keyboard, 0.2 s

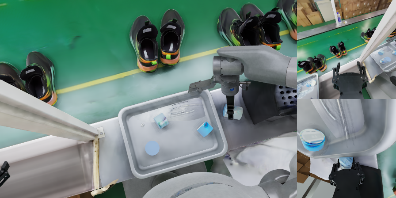R 312 913 160, 29 88 -38, 21 33 92, 48. L -380 602 -29, 6 58 81, 99 3 -10, 70. Camera 942, 0 98 22, 100 0 0

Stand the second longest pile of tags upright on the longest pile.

R> d1 r18 w7 x16
